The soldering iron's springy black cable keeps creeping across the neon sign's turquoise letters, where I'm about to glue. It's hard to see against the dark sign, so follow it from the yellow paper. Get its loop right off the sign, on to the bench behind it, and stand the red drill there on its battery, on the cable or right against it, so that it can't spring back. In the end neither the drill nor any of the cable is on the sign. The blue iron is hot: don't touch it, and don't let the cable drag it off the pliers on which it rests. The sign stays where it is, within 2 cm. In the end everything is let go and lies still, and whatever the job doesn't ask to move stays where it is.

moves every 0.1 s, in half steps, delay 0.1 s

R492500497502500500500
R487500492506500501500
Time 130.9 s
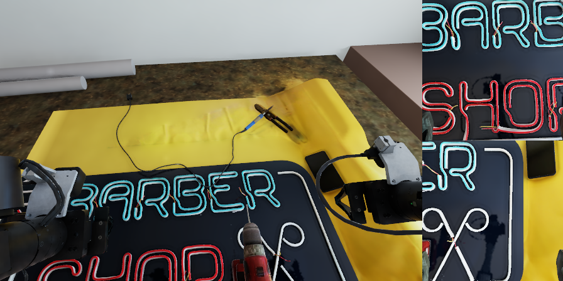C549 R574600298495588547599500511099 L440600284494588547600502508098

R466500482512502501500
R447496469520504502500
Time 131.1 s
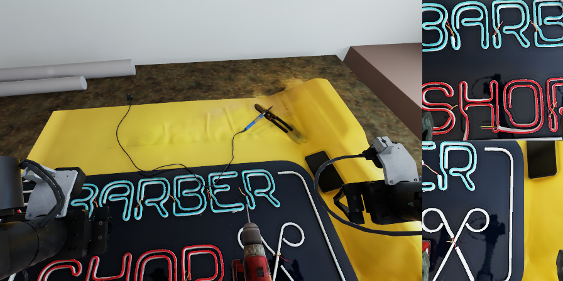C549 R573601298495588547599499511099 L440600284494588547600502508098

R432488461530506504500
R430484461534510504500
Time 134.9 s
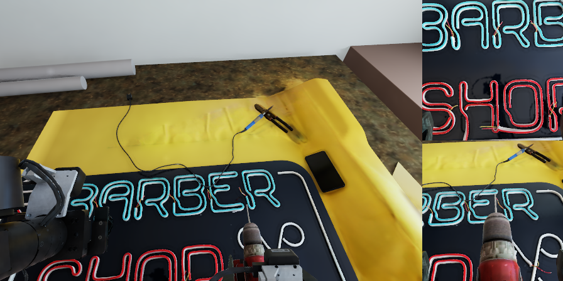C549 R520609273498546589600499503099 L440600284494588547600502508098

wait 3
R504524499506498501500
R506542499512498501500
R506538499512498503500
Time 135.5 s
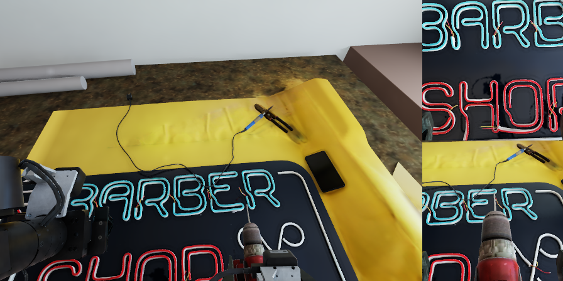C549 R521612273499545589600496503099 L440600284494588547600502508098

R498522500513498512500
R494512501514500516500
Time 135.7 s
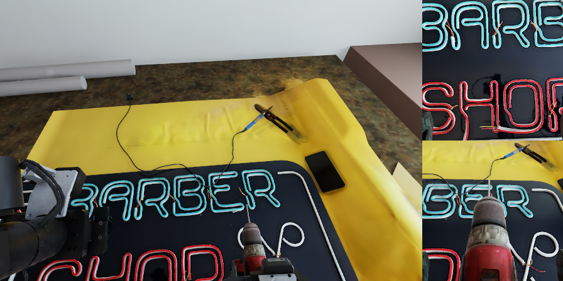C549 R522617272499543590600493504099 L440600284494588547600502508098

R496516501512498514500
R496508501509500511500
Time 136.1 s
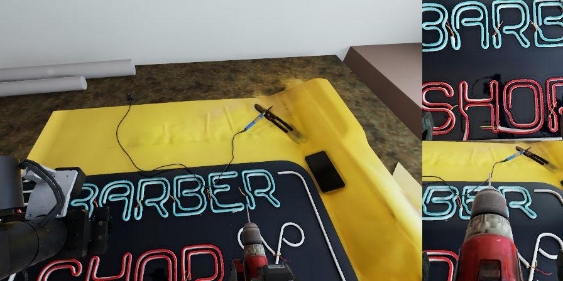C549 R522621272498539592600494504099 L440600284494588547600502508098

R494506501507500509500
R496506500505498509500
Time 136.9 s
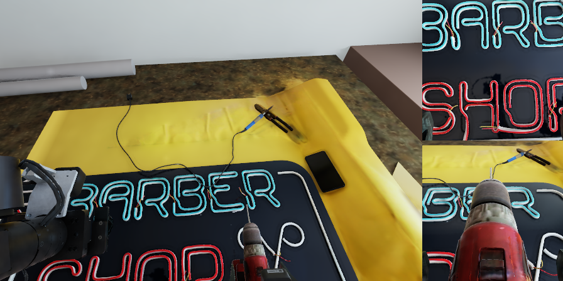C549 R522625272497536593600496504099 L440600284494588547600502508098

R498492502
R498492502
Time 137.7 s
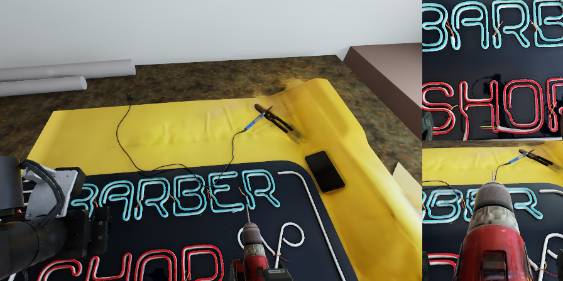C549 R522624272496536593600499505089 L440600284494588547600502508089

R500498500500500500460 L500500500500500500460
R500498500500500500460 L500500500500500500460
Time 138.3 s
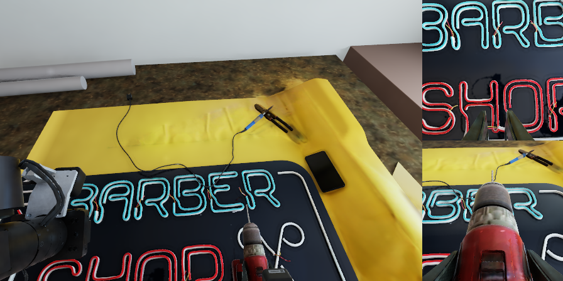C549 R522624272496536593600499505051 L440600284494588547600502508016

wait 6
R500492502
R500486502
R499466506502500500490
R499446508
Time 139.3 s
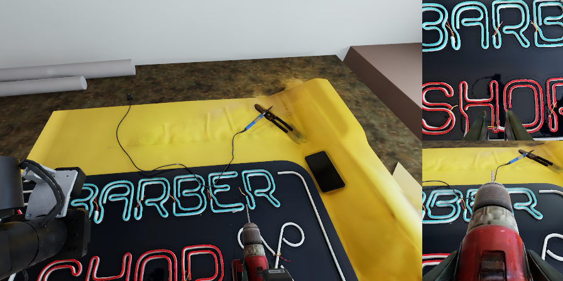C549 R522624272496536593600498505051 L440600284494588547600502508016

R499418512506500503490
R500392516510502503490
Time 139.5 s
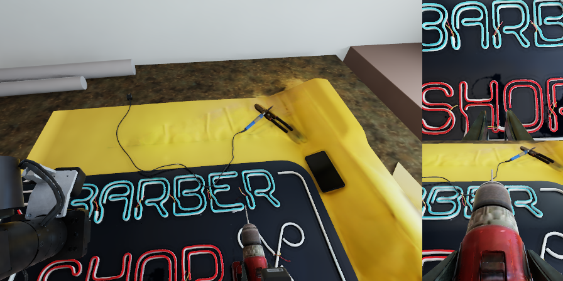C549 R521624272495540592600497507051 L440600284494588547600502508016

R505370537519504506490
R511350558527508511490
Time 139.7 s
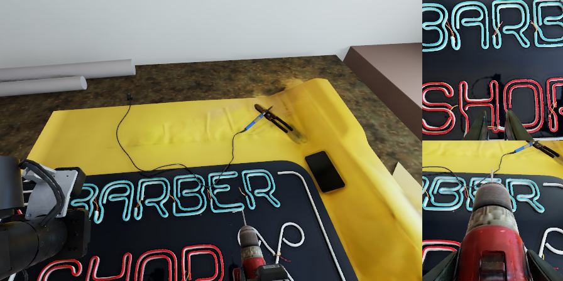C549 R520622271494545589599494510051 L440600284494588547600502508016

R513366554532510514490
R513380542532510514490
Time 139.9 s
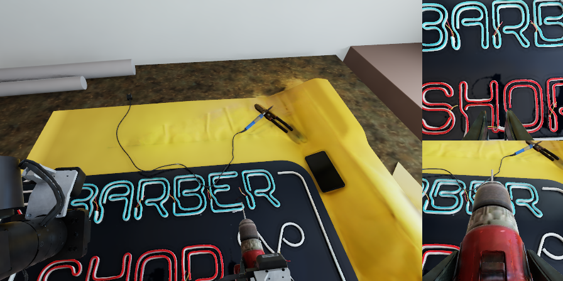C549 R521618274494546589599493510051 L440600284494588547600502508016

R509392556530506518490
R510392582530508522490
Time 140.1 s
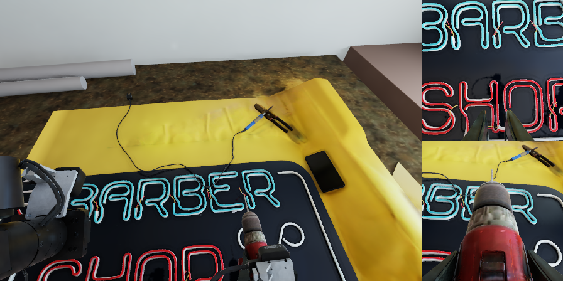C549 R521616276495545589599489511051 L440600284494588547600502508016

R512388600531508528490
R513392606533506524490 L503502504
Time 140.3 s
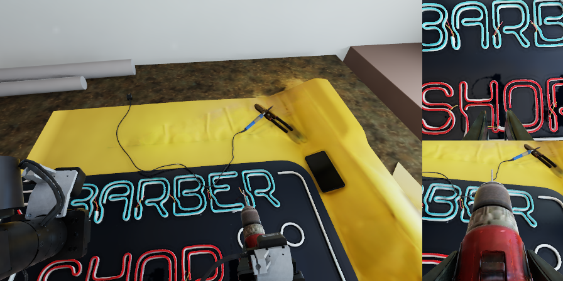C549 R522614281495547588599490511051 L440600284494588547600502508016

R505402605533502522490 L509506507502498500500
R497406604531498526490 L511508511
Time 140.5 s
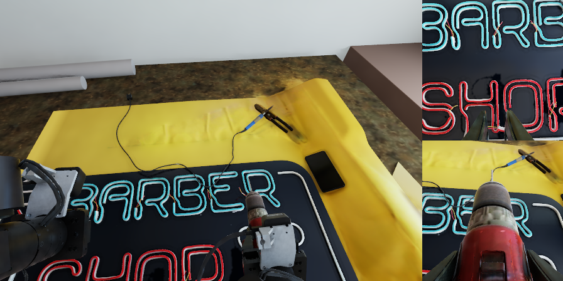C549 R525613289497546589599488509051 L440600284494588547600502508016

R486400579533498528490 L509508509
R479394584534496532490 L516508518504492500500
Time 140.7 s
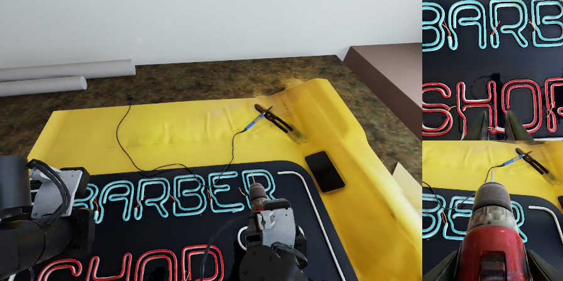C549 R528614295499548588599486509051 L441601285495588546600501508016

R478388592536494535490 L525516527506488503500
R480382610537494539490 L534522534508486501500
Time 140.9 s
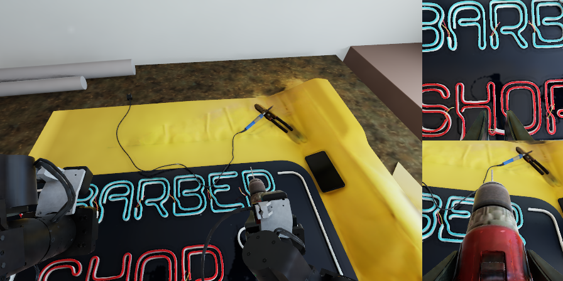C549 R528616299498550587598485511051 L442602286494589546600502509016

R482372593544498538490 L519512525508486501500
R476358565548498536490 L502496514510486501500
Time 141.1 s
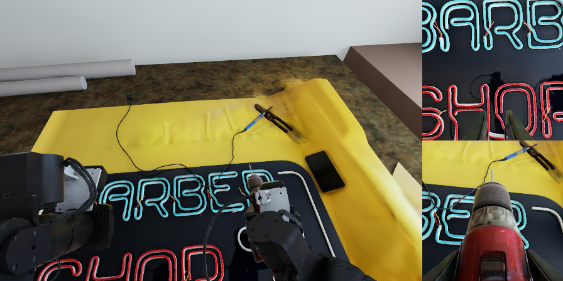C549 R529619305498554584598485511051 L446606288495589546600501509016

R470344543552498539490 L493488507508490503500
R467340536551498541490 L496490503506494503500
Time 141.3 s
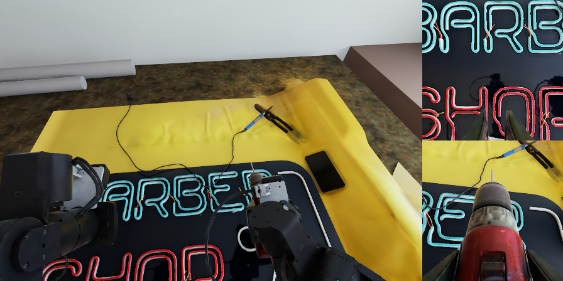C549 R530621307499555584598484512051 L446606289493588547599501512016

R471340537553500541490 L498492502504496502500
R475340537553502541490 L500492500
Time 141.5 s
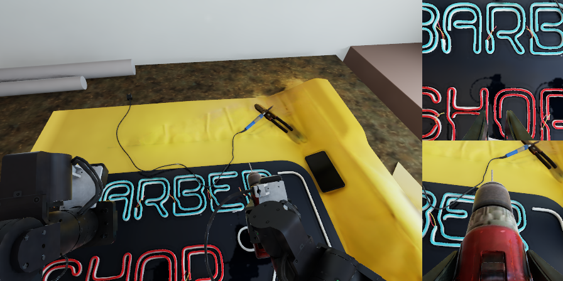C549 R529621307497555584598484513051 L446606289492588547599502513016

R475344537551502541490 L500492500
R478354533549504540490 L500492500
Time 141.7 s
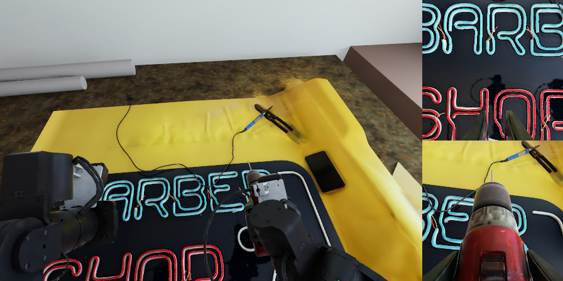C549 R528618308496553585598485514051 L446605290491588547599502514016

R482372530544504538490 L500496500
R489400555536504533490 L520510519504496500500
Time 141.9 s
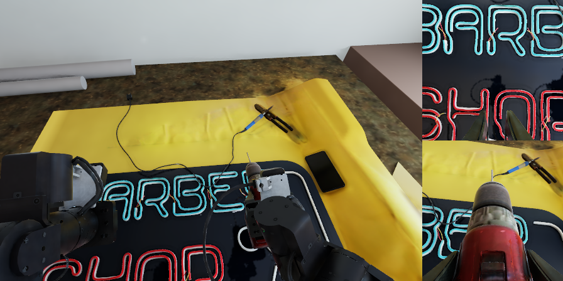C549 R527611309493547588598488514051 L446605289491587548599502515016

R494430582527502526490 L538524535506492501500
R493450606522498521490 L551538547506486501500
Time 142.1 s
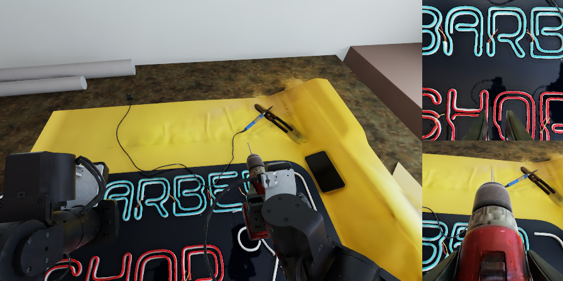C549 R528606311492542590599492512051 L448605291491587549599503514016

R483464591518496518490 L530532536504484500500
R468468591518488518490 L523532543506480501500
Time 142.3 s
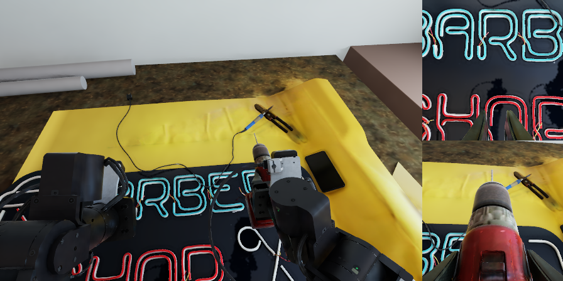C549 R531605317497541591599491508051 L453608293491586550599502515016

R460464592520484521490 L526538550506478503500
R454456607521480525490 L539550557506478503500
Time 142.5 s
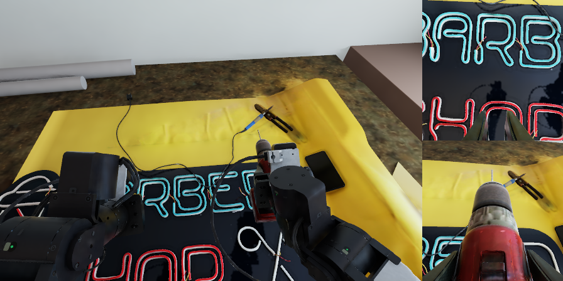C549 R532606322498543590599489507051 L455609296488585552598502519016

R458450592525484525490 L531542546502482502500
R462444594527484526490 L525540545504480502500
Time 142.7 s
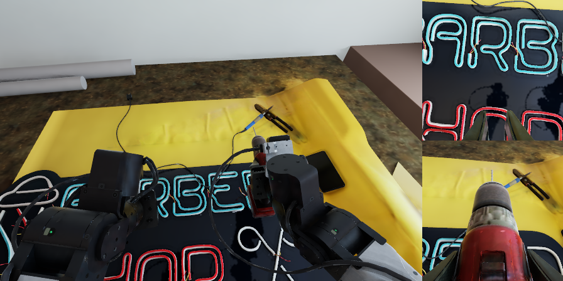C549 R532608328497545589599490509051 L460613300487584552598502521016

R462442596529482524490 L528538548506478503500
R460444614529482526490 L542546554506478503500
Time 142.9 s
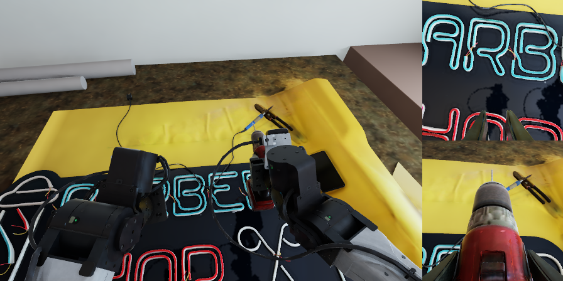C549 R532608333496545589599490509051 L462614303484584553597502525016

R462446594529484524490 L529542542502484502500
R462444594529482524490 L525544541503482504500
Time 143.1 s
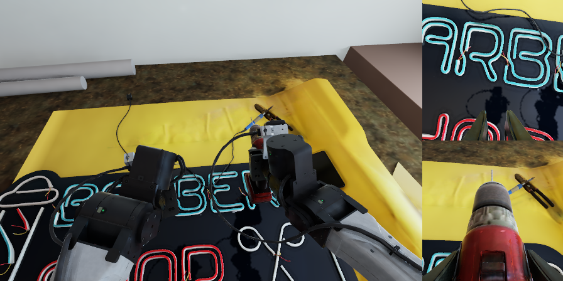C549 R532609339495545589599491510051 L467617306483583553596502528016

R462440596529482524490 L527542544505480505500
R462438612531480524490 L540550551505478505500
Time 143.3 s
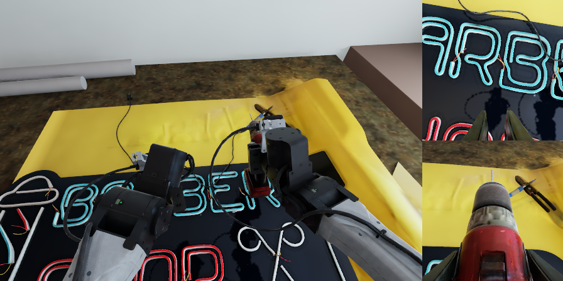C549 R532609344494545589599491511051 L469619309481582554595501532016

R465438590531482524490 L529544540501484504500
R467440587532482522490 L525542543503482504500
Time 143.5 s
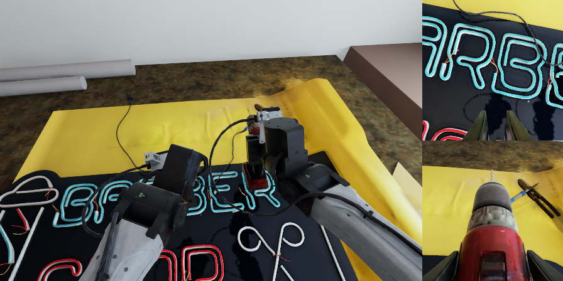C549 R531610351493545589599492511051 L474624313479582553594502534016

R467438585532482522490 L526534548508480503500
R464436596532480522490 L537540555510480503500
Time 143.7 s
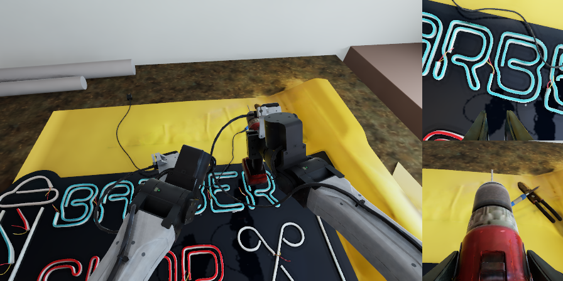C549 R531610355493544589599492512051 L476627315476581553593502538016

R466438595532482522490 L541556558507482505500
R469438589532482522490 L535562557507482505500
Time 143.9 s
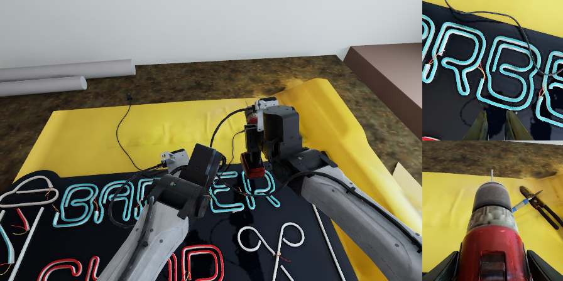C549 R531610362492544589599493513051 L480630319474580554591502541016

R470438579532482520490 L531558556507482505500
R469436571532480520490 L529560556507482505500
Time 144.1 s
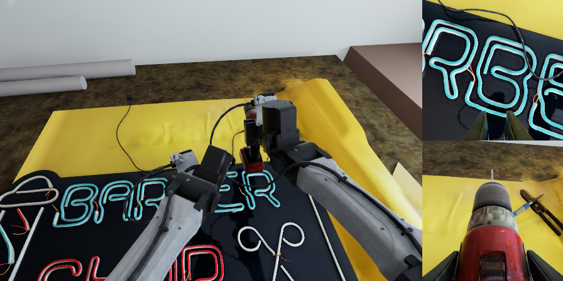C549 R531611367491544590599493513051 L483636323472580553590502544016

R468434563530482520490 L528562554507482505500
R469434555530482520490 L524562549507484505500
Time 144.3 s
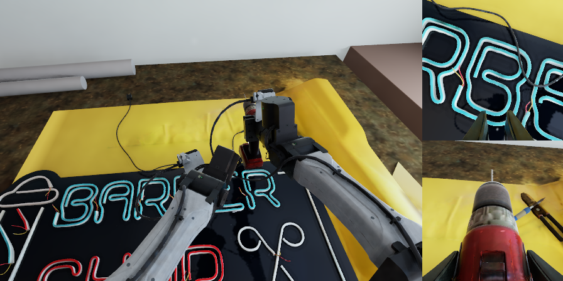C549 R531611371491543590599493514051 L487640327470579554588501547016

R468432544530482520490 L514548534505488505500
R471436535528482520490 L510540530503490504500
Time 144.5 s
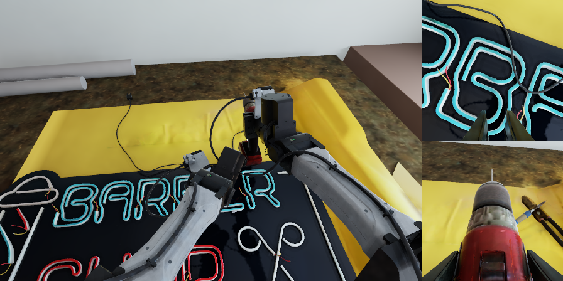C549 R531611373490543590599493514051 L489645330468578554587501550016

R472438529528484520490 L509532527503490504500
R472438529528484520490 L509534527503490506500
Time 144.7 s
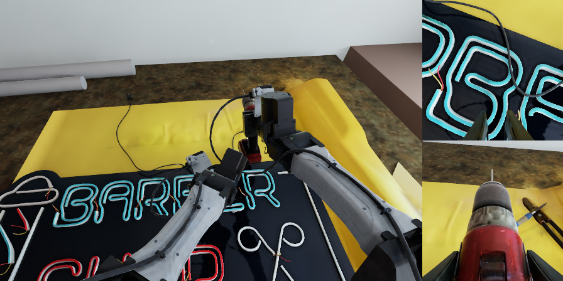C549 R530611374490542590599493515051 L490647332467577554586500552016

R472438529528484520490 L507540521501492508500
R472438529528484520490 L502538514499494508500
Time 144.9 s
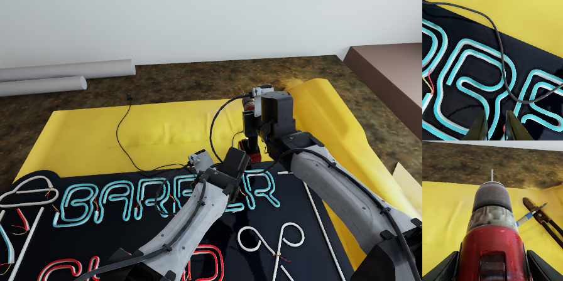C549 R530611375489543590599493515051 L492649335467576555585499553016

R472436527528484520490 L500532512497494508500
R474434527528484520490 L499526512497494506500
